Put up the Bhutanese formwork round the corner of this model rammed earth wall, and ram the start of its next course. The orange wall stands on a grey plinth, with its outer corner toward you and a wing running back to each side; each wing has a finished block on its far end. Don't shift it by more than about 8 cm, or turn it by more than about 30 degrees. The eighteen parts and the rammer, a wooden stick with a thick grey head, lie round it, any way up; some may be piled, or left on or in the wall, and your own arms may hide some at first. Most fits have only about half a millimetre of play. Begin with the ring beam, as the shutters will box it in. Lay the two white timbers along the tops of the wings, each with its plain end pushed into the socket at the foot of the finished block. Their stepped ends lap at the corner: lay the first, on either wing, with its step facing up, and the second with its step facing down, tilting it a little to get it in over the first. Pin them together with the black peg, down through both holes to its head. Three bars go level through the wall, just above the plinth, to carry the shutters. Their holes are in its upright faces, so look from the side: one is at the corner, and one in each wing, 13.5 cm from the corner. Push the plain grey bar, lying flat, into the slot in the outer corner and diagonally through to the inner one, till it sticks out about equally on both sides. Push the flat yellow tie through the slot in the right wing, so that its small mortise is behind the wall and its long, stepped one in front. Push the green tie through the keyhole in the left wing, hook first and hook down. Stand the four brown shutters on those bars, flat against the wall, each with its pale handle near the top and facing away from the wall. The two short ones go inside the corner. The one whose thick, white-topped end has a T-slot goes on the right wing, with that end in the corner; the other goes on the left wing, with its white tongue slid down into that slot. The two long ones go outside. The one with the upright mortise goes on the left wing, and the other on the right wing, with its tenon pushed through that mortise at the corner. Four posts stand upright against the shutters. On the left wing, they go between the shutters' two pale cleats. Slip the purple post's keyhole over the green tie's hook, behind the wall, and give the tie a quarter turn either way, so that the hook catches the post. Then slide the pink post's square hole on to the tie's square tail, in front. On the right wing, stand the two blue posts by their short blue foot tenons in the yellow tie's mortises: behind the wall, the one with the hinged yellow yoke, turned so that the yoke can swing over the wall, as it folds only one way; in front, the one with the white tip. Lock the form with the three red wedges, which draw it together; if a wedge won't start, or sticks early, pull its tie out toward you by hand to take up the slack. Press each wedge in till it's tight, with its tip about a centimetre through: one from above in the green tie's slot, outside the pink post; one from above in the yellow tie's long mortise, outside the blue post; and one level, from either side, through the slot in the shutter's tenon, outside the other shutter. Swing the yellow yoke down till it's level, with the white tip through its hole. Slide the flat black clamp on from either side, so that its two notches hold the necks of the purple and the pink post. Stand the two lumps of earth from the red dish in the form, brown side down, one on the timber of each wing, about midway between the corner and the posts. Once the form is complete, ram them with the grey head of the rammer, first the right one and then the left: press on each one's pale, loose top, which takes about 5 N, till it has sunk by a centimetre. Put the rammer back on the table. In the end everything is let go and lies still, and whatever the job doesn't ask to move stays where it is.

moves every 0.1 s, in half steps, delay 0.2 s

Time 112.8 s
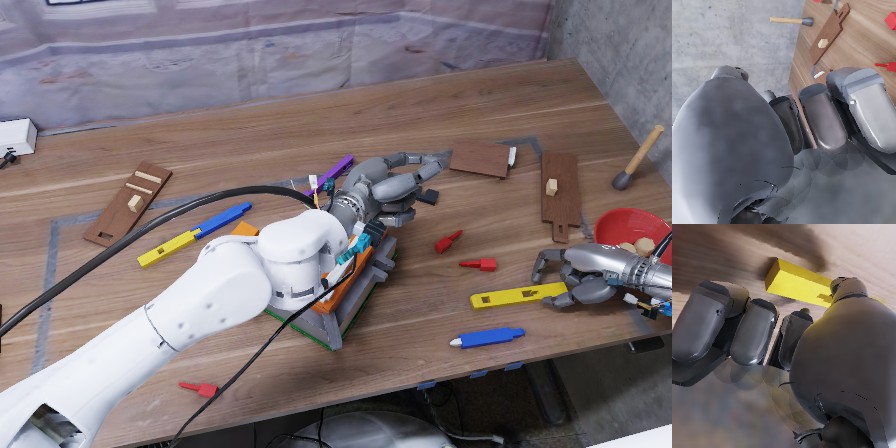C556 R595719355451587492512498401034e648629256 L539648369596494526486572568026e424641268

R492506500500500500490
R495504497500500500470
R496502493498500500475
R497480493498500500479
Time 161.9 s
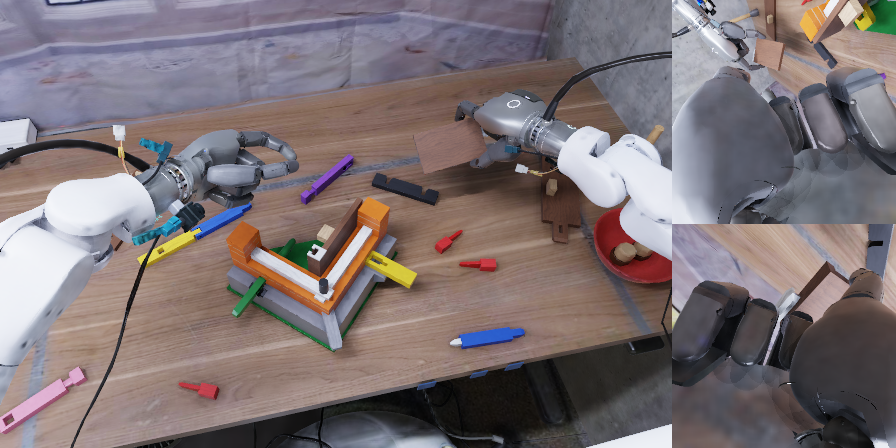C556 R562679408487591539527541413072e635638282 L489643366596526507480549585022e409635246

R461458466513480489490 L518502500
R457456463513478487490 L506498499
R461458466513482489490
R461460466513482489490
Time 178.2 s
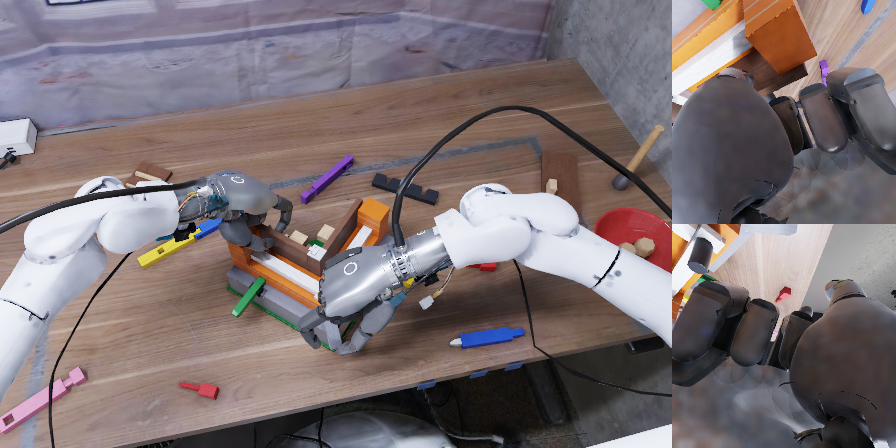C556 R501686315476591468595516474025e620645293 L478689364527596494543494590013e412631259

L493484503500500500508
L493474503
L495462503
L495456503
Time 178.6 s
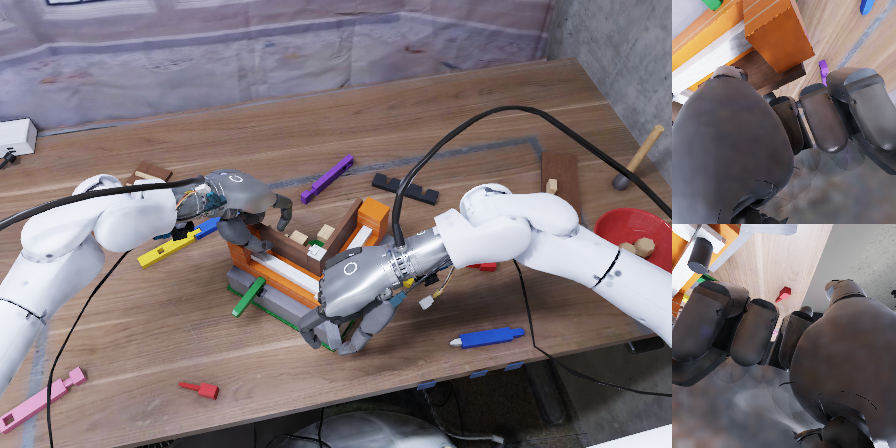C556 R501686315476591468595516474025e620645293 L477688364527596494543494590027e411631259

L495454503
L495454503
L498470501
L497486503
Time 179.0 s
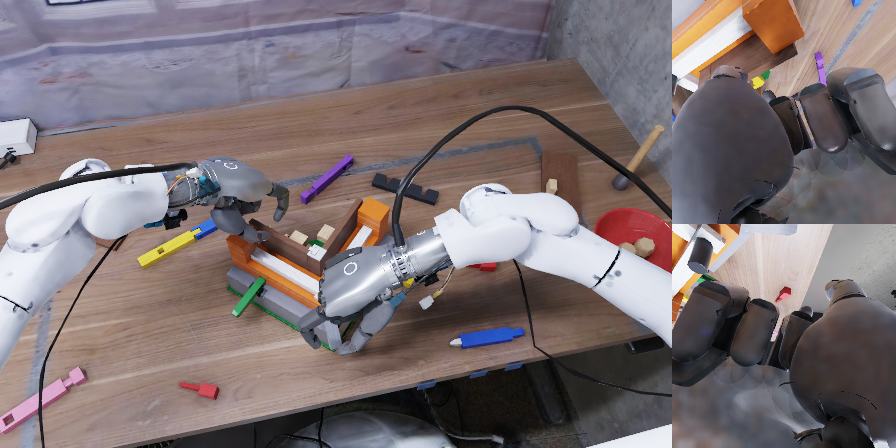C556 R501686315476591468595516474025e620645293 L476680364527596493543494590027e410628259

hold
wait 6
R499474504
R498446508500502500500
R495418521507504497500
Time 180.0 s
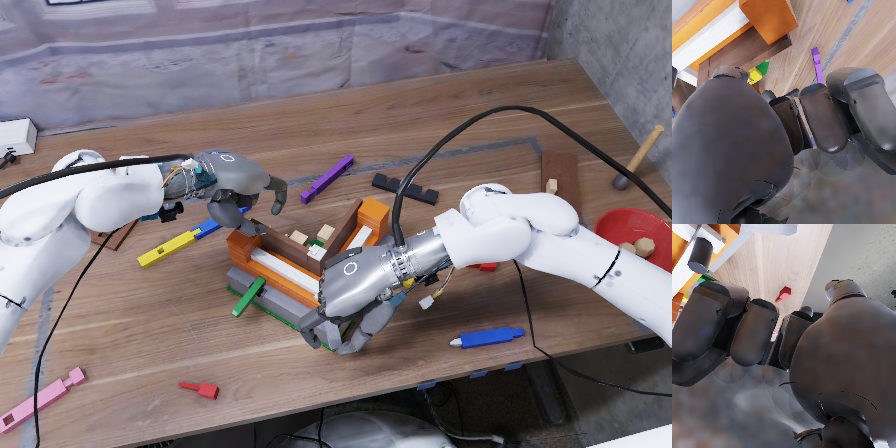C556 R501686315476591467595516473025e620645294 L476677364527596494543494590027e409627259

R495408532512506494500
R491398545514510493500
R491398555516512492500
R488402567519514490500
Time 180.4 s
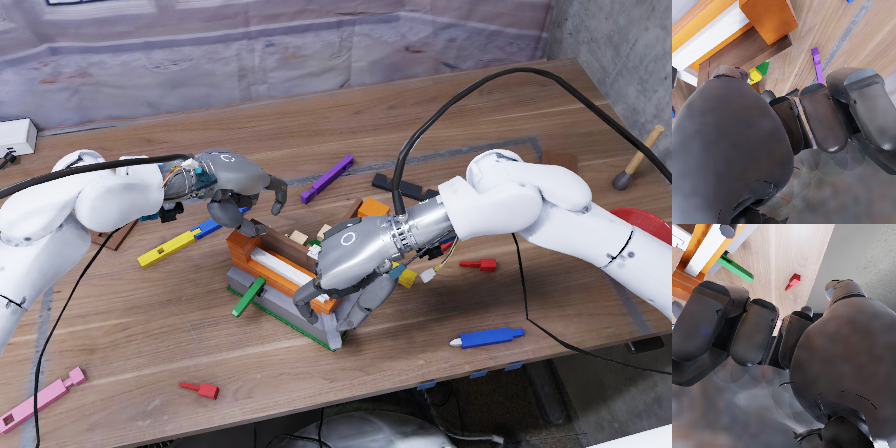C556 R500671320477593471594513469025e620641298 L476677364527596494543494590027e409627259

R485406573519516490500
R483414580521518489500
R484422587522518487500
R486442579520514486500e473438555
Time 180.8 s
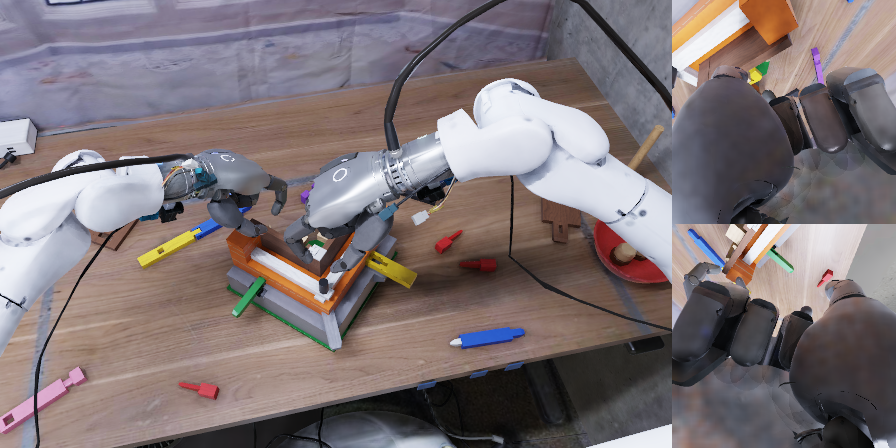C556 R498653334483597484591509460025e617634307 L476677364527596494543494590027e409627259

R487460573517514488500e481436547
R491472572516514485500
R496484544510508492500
R493492546510508492500
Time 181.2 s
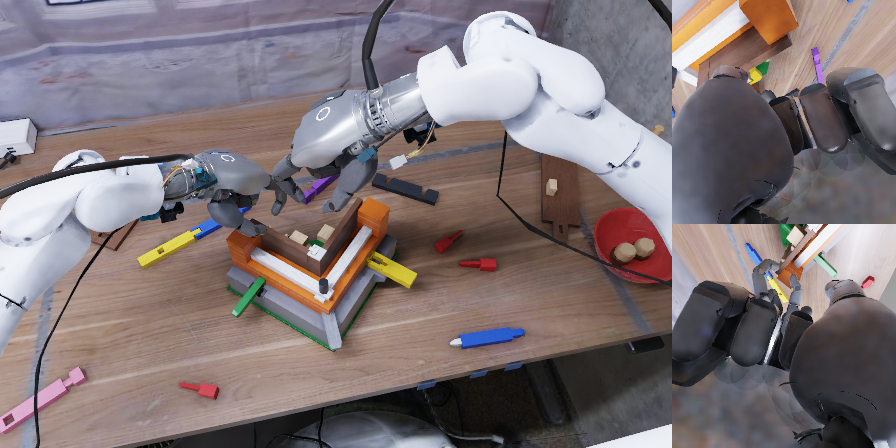C556 R495643350491600498587507451025e611624317 L476677364527596494543494590027e409627259

R494500562513512489500e484456525
R489496571515514487500e479448530
R497498549511508490500
R496510544509506490500
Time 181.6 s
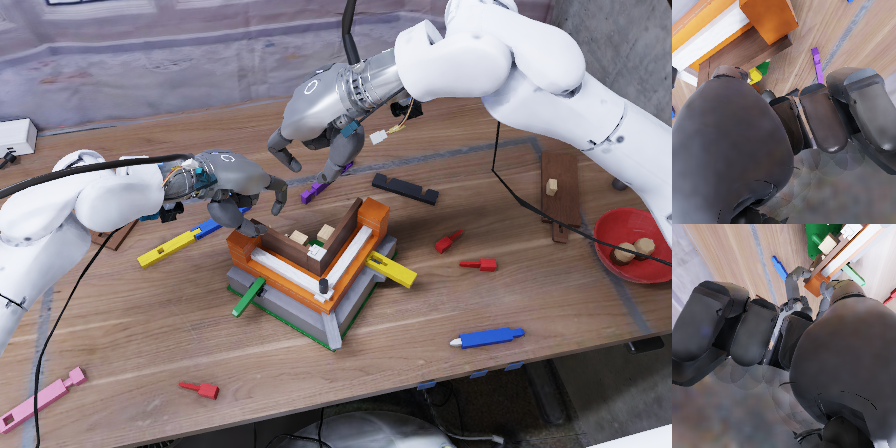C556 R493641361497600506583506445025e607618321 L476677364527596494543494590027e409627259

R495520558513510489500
R492524568513512487500e473470518
R494516542508506492500e487470513
R498520543509506490500
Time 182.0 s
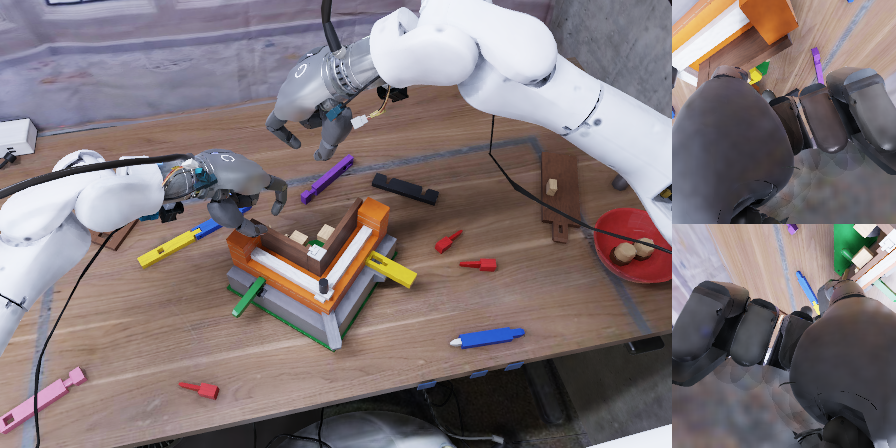C556 R492644372505599514579504439025e602614325 L476677364527596494543494590027e409627259

R498534553511508488500
R496542561513508489500
R498528536508504494500
R498532534506504493500
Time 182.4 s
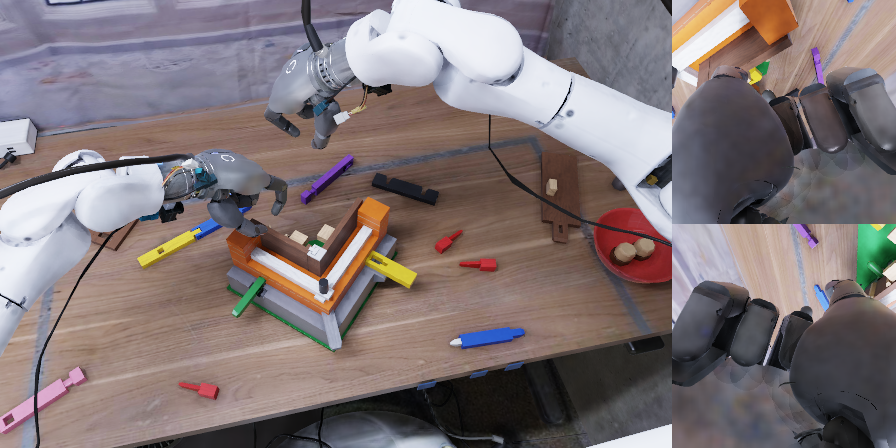C556 R491649382513597520576504436025e598610327 L476677364527596494543494590027e409627259

R497542547511506490500e478494507
R498554551511506488500e474496506
R501536531506504493500
R501538529506504493500
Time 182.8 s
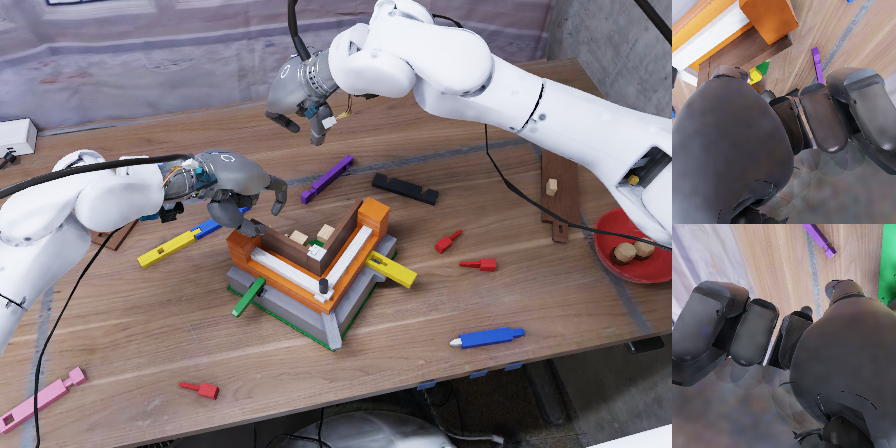C556 R490656391519595526574504433025e593611328 L476677364527596494543494590027e409627259

R501548541508504492500
R500562543508504492500
R502542525505504495500
R503546523503504495500
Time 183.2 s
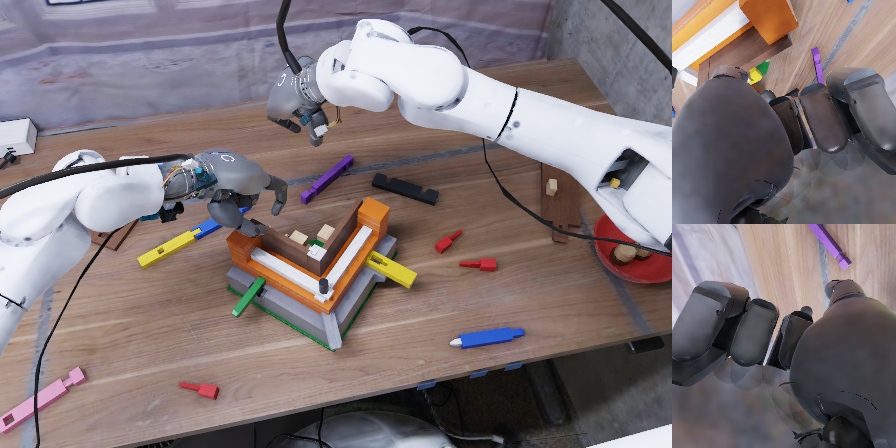C556 R490665399524592530572504431025e589612328 L476677364527596494543494590027e409627259

R500554533506502493500
R506568536506504491500
R506548520503502495500
R504548517503502495500
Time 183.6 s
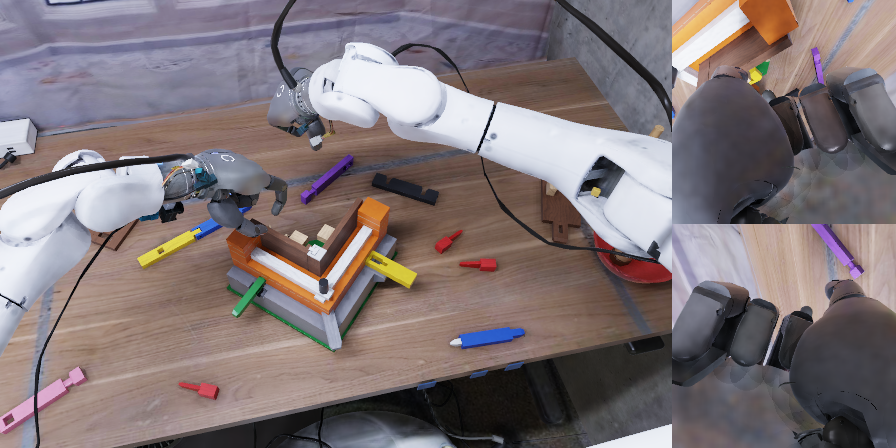C556 R490674405528590533571504430025e584614328 L476677364527596494543494590027e409627259

R504556526505502495500
R506572526505502495500
R508548516
R507542512
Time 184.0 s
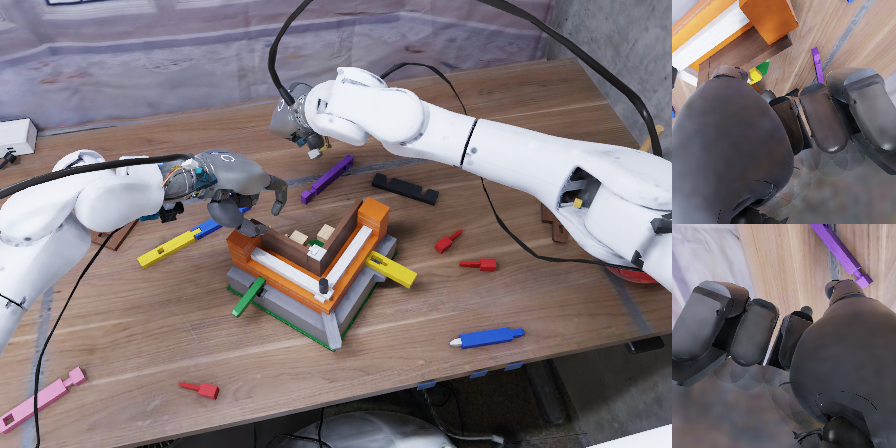C556 R490685410531588536570505429025e580617327 L476677364527596494543494590027e409627259

R505538515502500499500
R508546510
R506540508501500496500
R505524505
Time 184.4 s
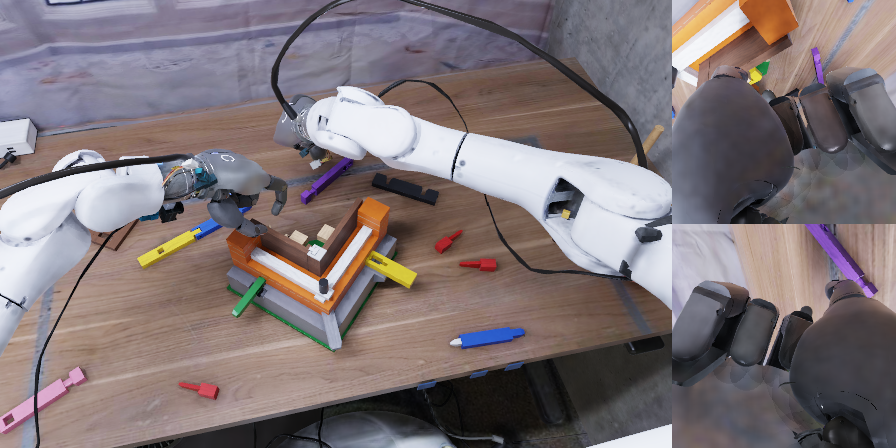C556 R491693413532587537570505428025e577620326 L476677364527596494543494590027e409627259

R503518503
R503518503
R503518503
R503518503
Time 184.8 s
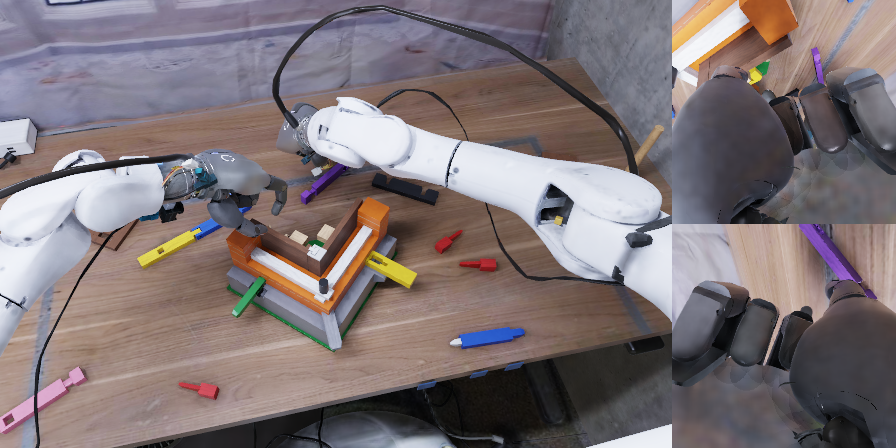C556 R491698414532587537570505428025e575621325 L476677364527596494543494590027e409627259

R503516503
R504518501
R504516501
R504508501
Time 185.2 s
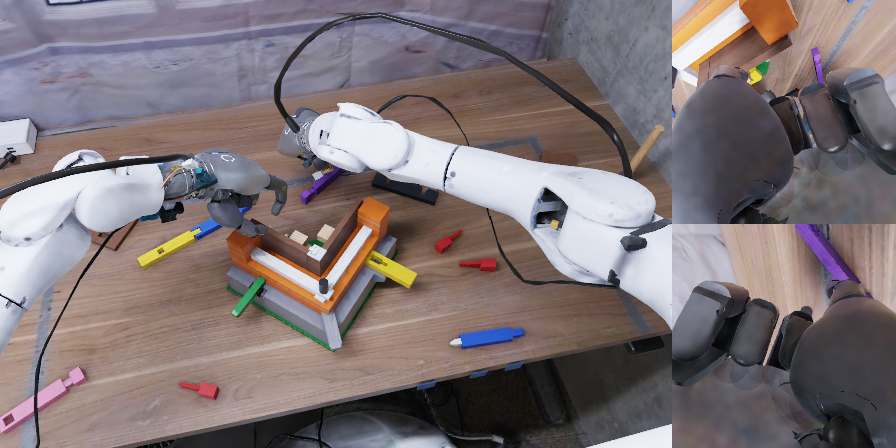C556 R492701415533587537570505428025e574622324 L476677364527596494543494590027e409627259

hold
hold
hold
R506526508
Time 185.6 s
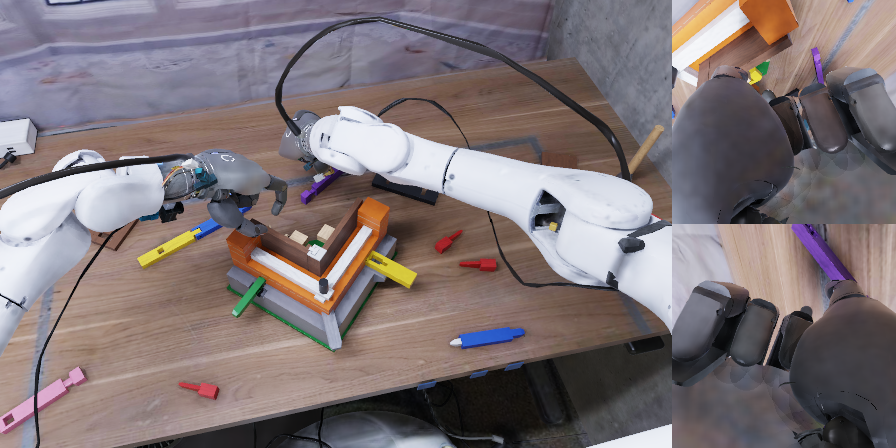C556 R492702415533587537570505428025e573623324 L476677364527596494543494590027e409627259

R513550515
R521568515501502496500
R522568513
R516556510
R514544509
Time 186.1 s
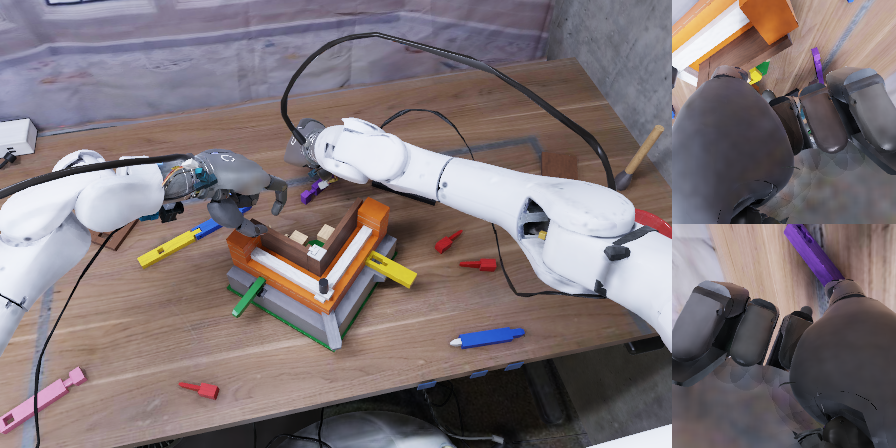C556 R494711418533586538570505428025e569625322 L476677364527596494543494590027e409627259

R512534509
R511532507
R507522504498500500489
R504512501498500500489
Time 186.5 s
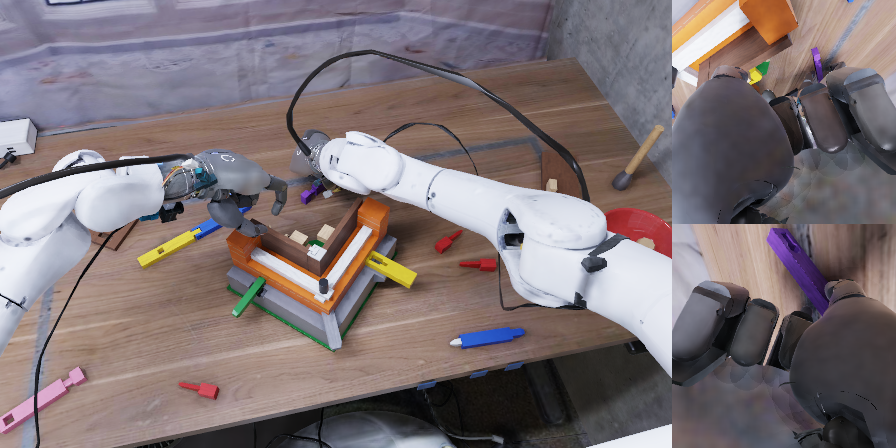C556 R496720420533586538570505428025e562627320 L476677364527596494543494590027e409627259

R502504499500500500483
R500500498500500500487
R500478498500500500491
R499454498500500500491
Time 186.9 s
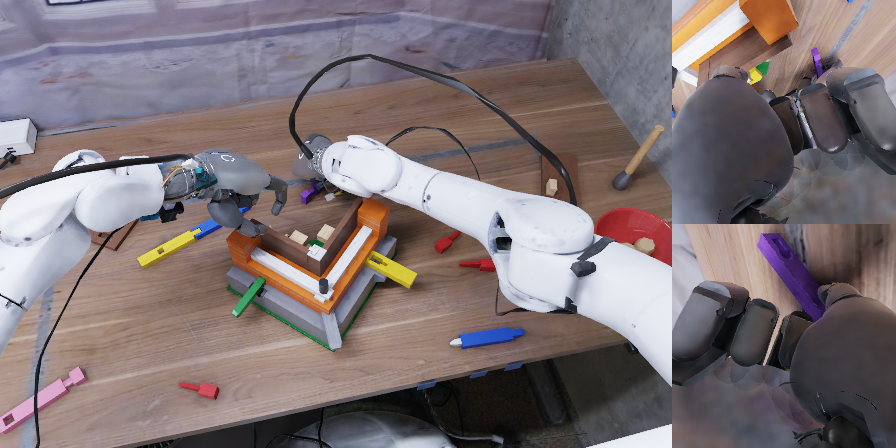C556 R497722420533586538570504428012e560627319 L476677364527596494543494590027e409627259

R495438503502500500491
R491436502
R492460500
R495482503
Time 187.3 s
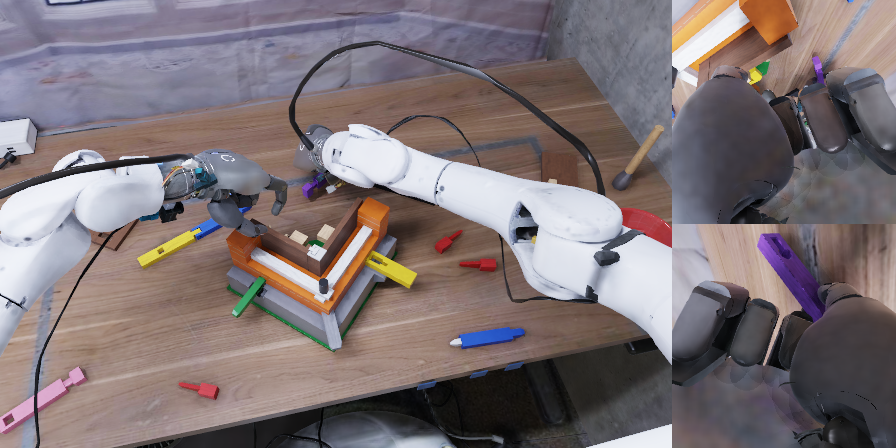C556 R497714419535586537569503428012e567626322 L476677364527596494543494590027e409627259

hold
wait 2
R496474491495496505491 L501480494507502504500
R494450480488494506491 L504458491514502509500
R490430479486490509491 L505452489520502511500
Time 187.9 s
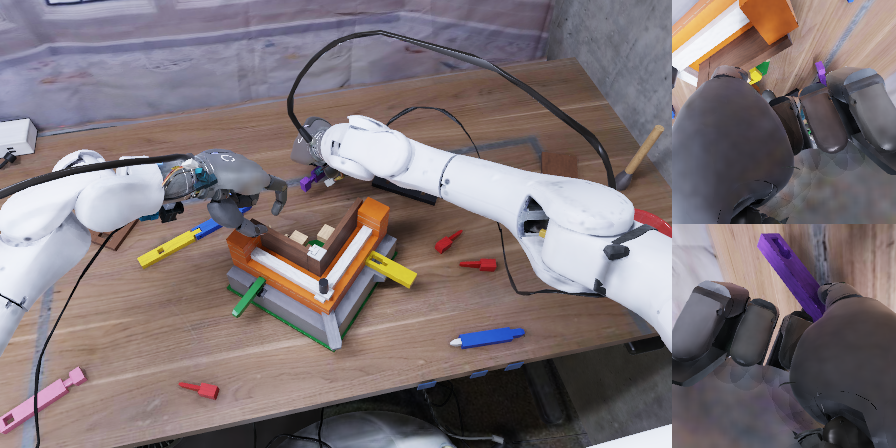C556 R497711419534587537570504429012e570624323 L476677364526596495543493590027e409627259

R484426474485486511491 L504460484522502511500
R489436477488488509491 L502472484518502510500
R491438475489488510491 L504476482518504512500
R491434469489484512491 L504476484520504513500
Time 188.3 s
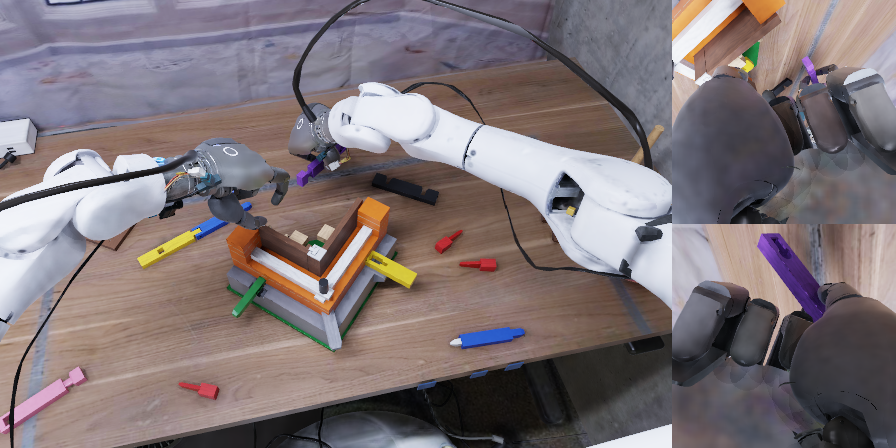C556 R495699413526592530575500434012e578619326 L477668363519598507545484588027e405624253

R491430469487482511491 L506474483522504511500
R493454484492490506491 L503486488513502507500
R493454486496490507491 L503488486511504507500
R494448472494484509491 L503482488518506510500
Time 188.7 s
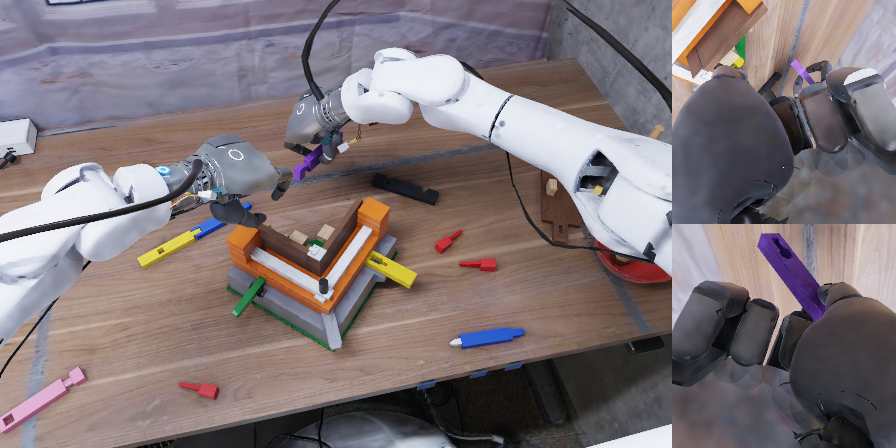C556 R493687407517596524581500442012e584614328 L478663361512597521549476584027e403622248

R491432467491480512491 L506476485522506513500
R492454484496488507491 L503490488513502507500
R493456484498490508491 L503490488513504507500
R494450472498484510491 L501486488518506512500
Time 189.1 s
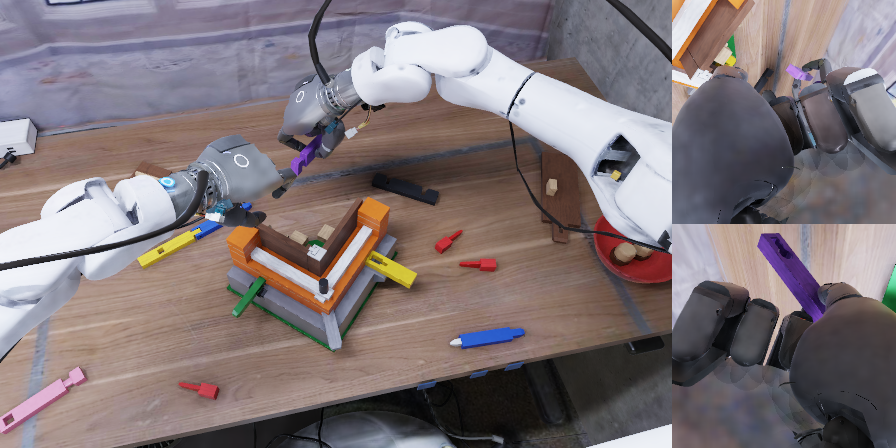C556 R491678401508598520587503451012e587610329 L478659359506595532553470579027e401620244

R489434467497478512491 L506482485520508513500e498502473
R487432466499478512491 L506482483520508513500e499506471
R489434467501478513491 L508484483520508511500
R493444470504480509491 L508488483518508510500
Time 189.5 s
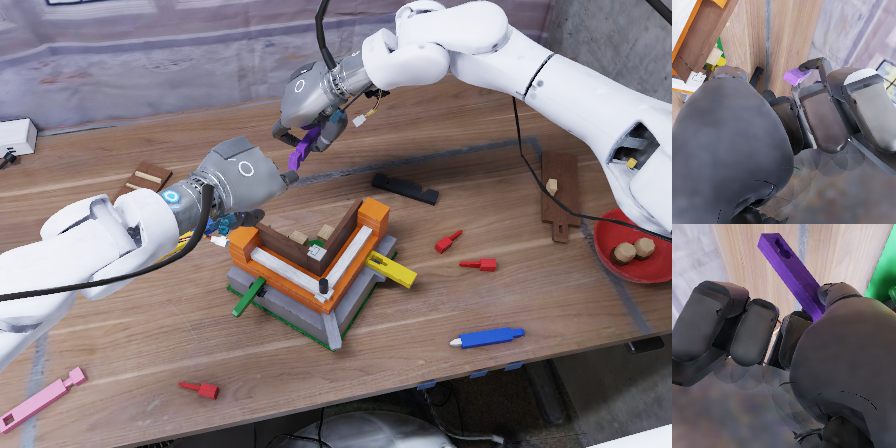C556 R489668395500598519592508462012e590606329 L479656357500590544559465573027e400619240

R490446465506478510491 L506488483521510515500
R487444460506476512491 L507482481526514519500
R491464469506480508491 L509482479528516521500e498498465
R495482478507484506491 L507486481526514520500e501506467
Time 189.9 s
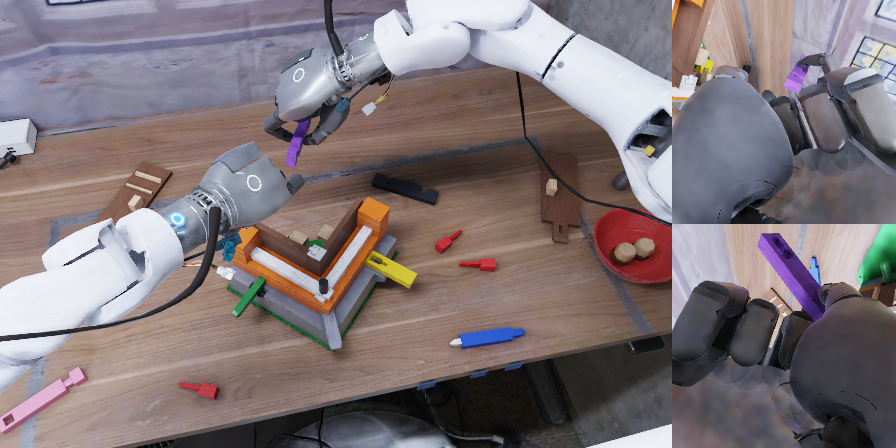C556 R487656388489597520596515477012e593603329 L480652355495581558567460562027e399617234

R499496487505492503491 L511490480525516518500
L511492480524516520500
L508492481524516522500
L510492484524518522500e504506474
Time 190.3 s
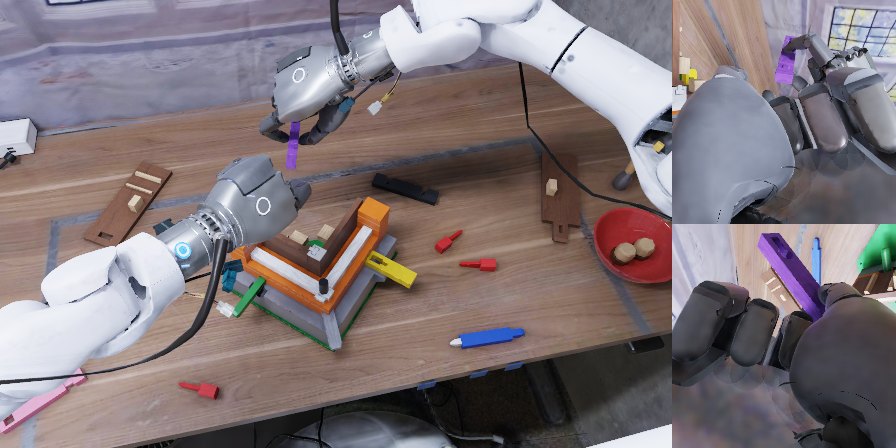C556 R486653384484596522597520487012e595602329 L481647353491566574579460546027e399616229

L508494485523518524500e505518477
L508496485522516522500
L509498488520518521500
L511498488519520523500e505512489
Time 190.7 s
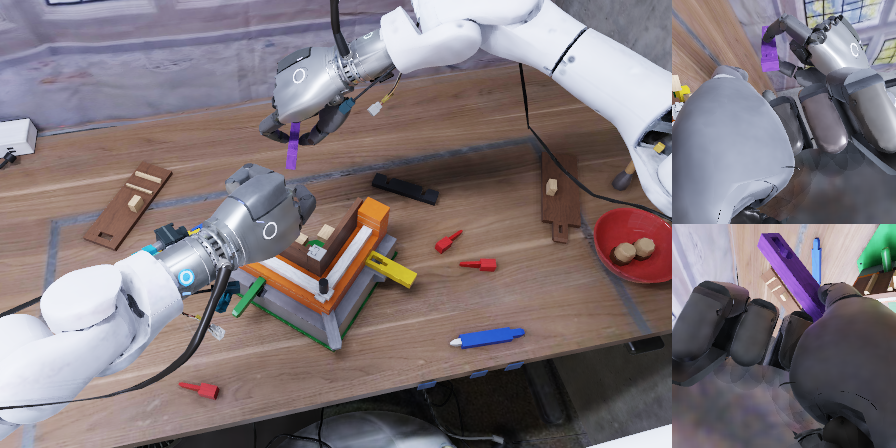C556 R486653384484596523597520487012e595602329 L482644351490549587590468528027e399615225

L508498494521518525500e506526491
L507498497519516523500
L508500500517518524500
L507500504518518527500e507526506
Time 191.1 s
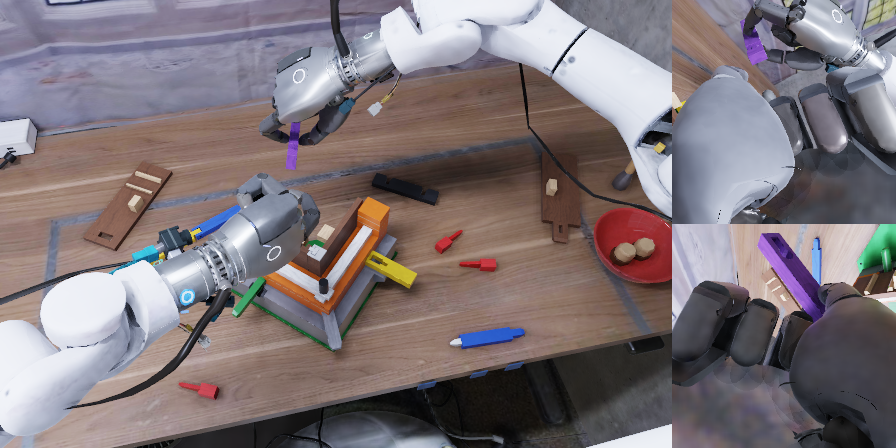C556 R486653384484596523597520487012e595603329 L484643349495534594598482512027e400617223

L505502514517516524500e511542513
L508502520514514520500
L505500514508508510500
L504498511503502503500
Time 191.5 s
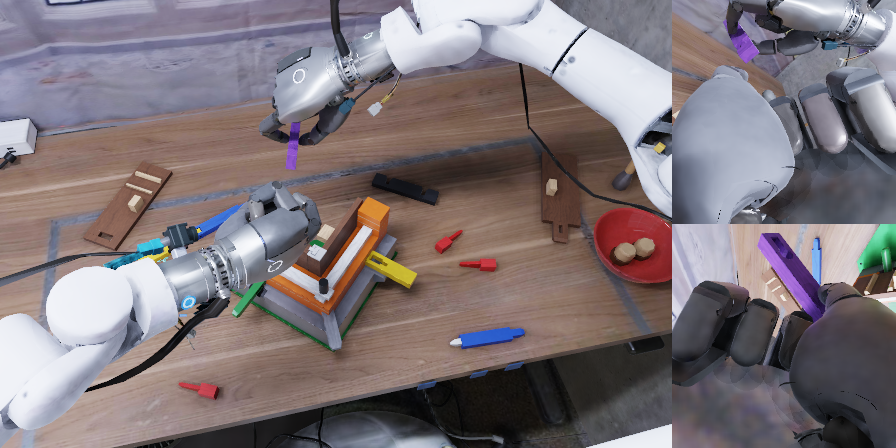C556 R486653384484596523597520487012e595603329 L485644351502521598600500498027e401621224

L501502513503502503500e514536509
L503504515e516540512
L503502515502502500500
L503502515501502502500
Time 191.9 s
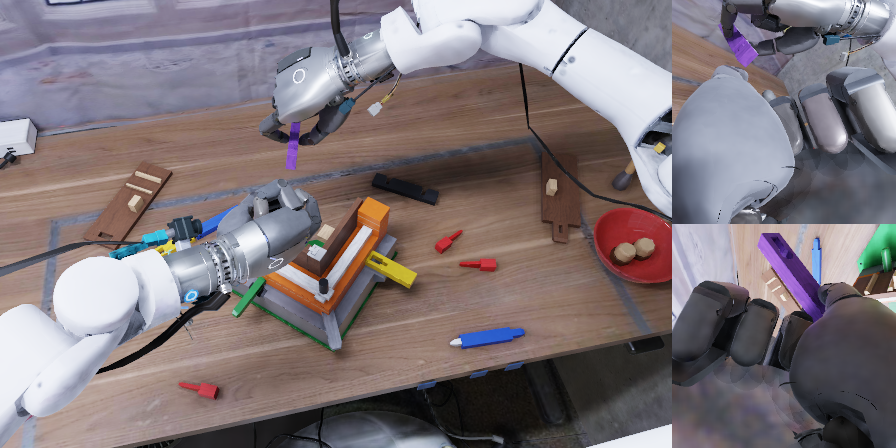C556 R486653384484596523597520487012e595603329 L485645353504518598600505495027e402625227

L501504513501502504500
L503500507
Le504510501
Le504510499
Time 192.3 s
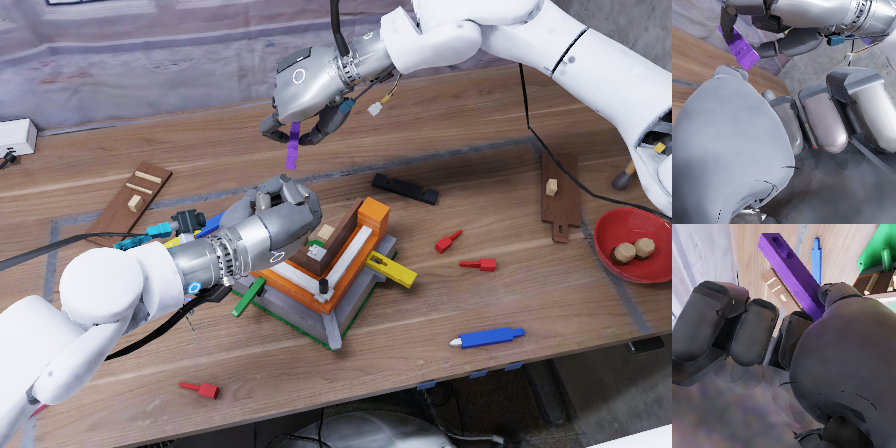C556 R486653384484596523597520487012e595603329 L486646356504518598600507494027e403628229

hold
hold
hold
L502504519
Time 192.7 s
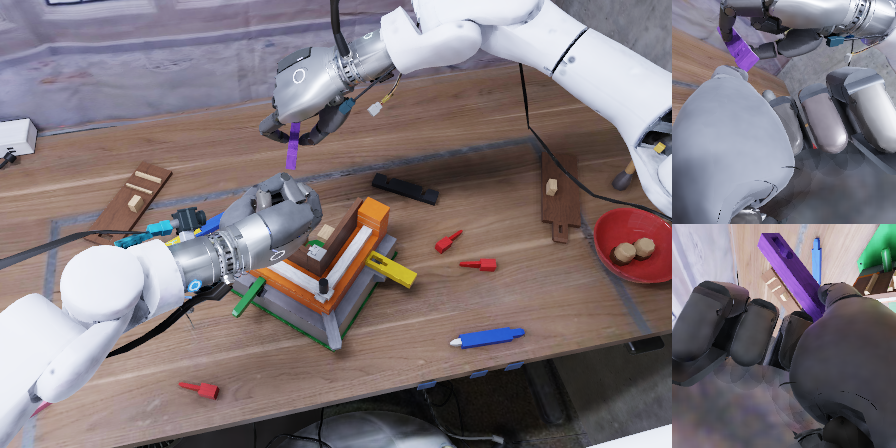C556 R486653384484596523597520487012e595603329 L486646356504517598600507494027e404630230

L503506540
L505504548
L506498543500502498500
L506498528
L502498525
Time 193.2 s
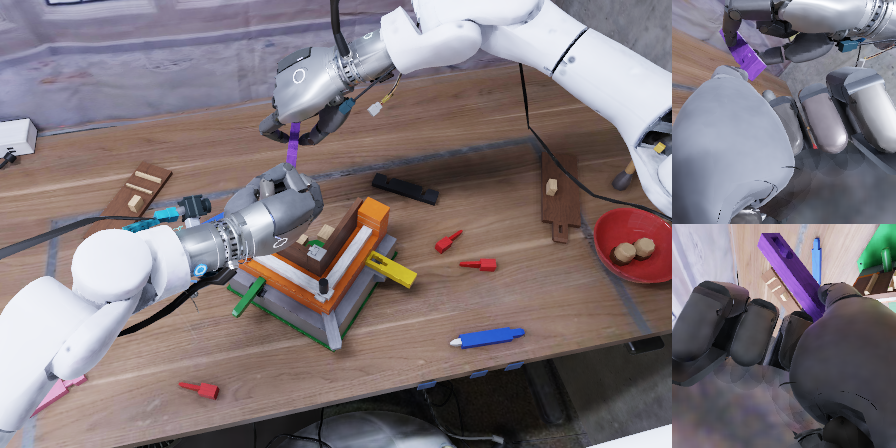C556 R486653384484596523597520487012e595603329 L486648362505518598600507494027e406633235

L503500523
L502500519
L501500515
L501500515
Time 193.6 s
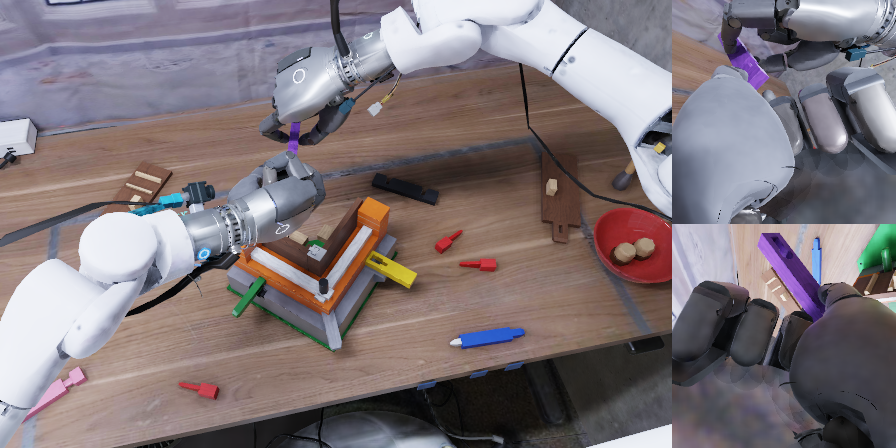C556 R486653384484596523597520487012e595603329 L487648367505518598600507493027e407634240

L502500517
L501500513
L502502509500500500486
L503502505502500500486
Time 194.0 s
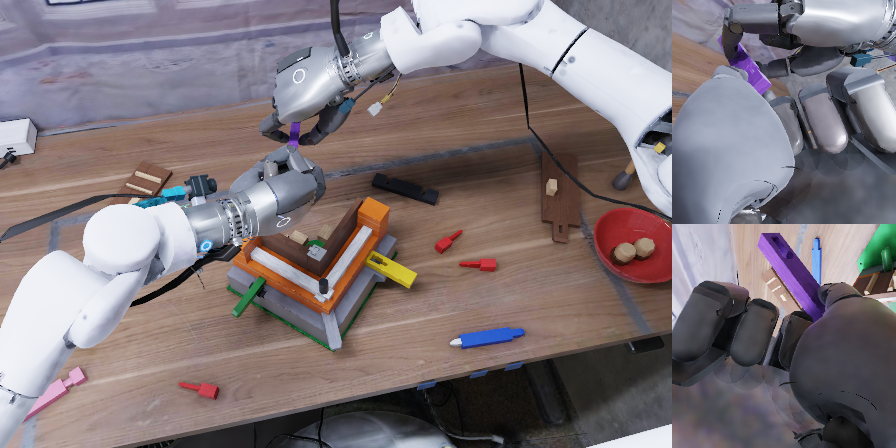C556 R486653384484596523597520487012e595603329 L487648370505518598600507493027e408635242

L501500502500500500481
L498500501500500498487
L500500500500500498491
L500500500500500500491
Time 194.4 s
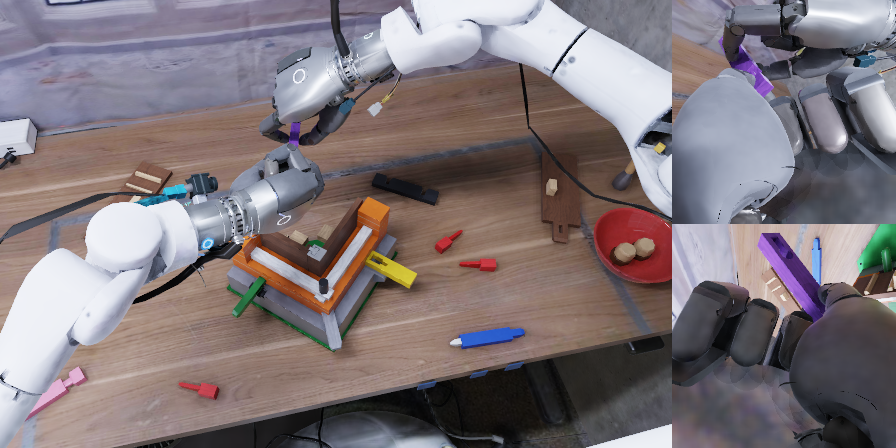C556 R486653384483596523597520487012e595603329 L487649371505517598600507494012e409636243

L500500500500500500491
hold
R500500500500500500514
R500500500500500500505
hold
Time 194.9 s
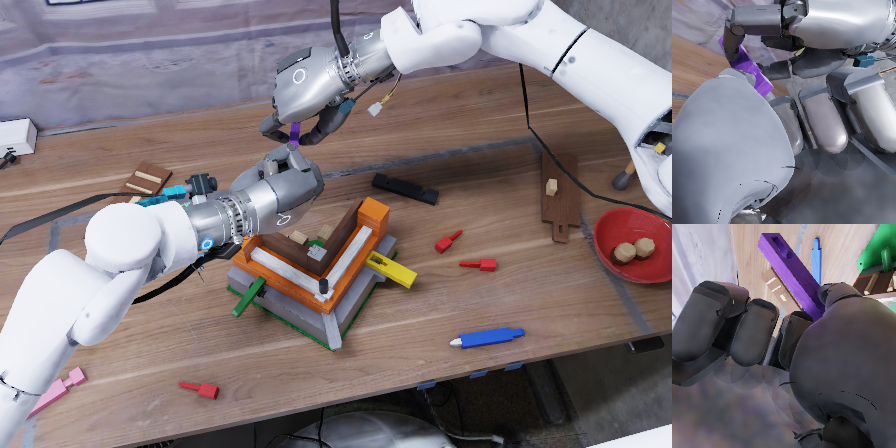C556 R486653384483596523597520487012e595603329 L487649371505517598600506493012e409636243

hold
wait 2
R500498502500500500515
R501496504500500500515
R504482499500500500507
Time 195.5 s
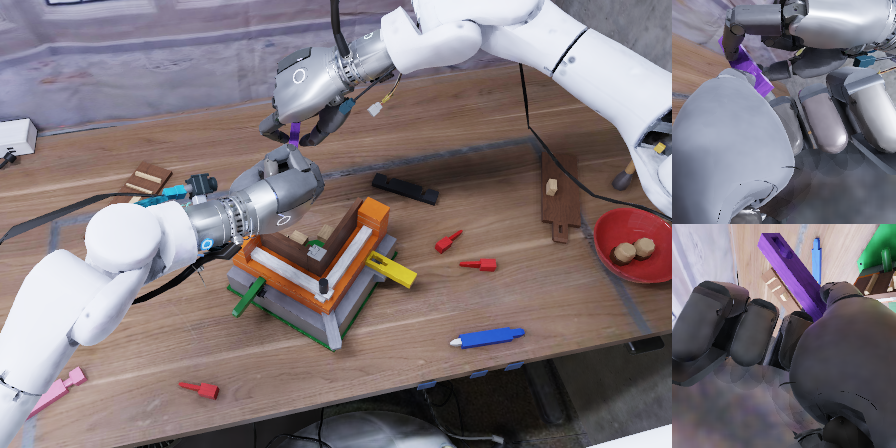C556 R486653384483596523597520487017e595602329 L487649371505517598600506493012e409636243

R505470495
R508456492
R509450490
R508454492
